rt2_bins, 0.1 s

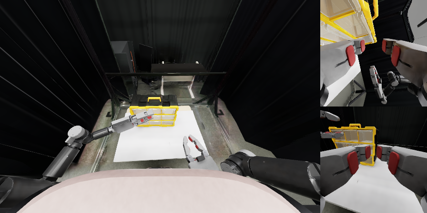R 335 -197 222, 96 25 -7, 26 -97 0, 24. L 473 56 301, 44 -90 -3, -24 -15 96, 60. Base. Camera 78 -1 843, 66 -1 -75, -1 -100 0

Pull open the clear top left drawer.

0 128 128 128 128 128 128 198 128 128 128 128 128 128 111 128 132 128
